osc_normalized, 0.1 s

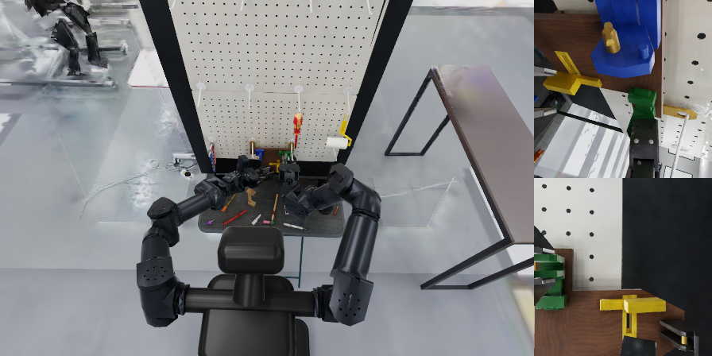R 637 -122 355, 97 -2 -25, 2 100 -1, 21. L 622 -38 260, 51 -82 -25, -81 -56 18, 31. Camera -149 -43 1369, 55 1 -83, 3 -100 1

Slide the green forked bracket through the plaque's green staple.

[0.000, 0.009, 0.001, 0.013, -0.001, 0.012, 1.00, 0.000, 0.000, 0.000, 0.000, 0.000, 0.000, 0.44]
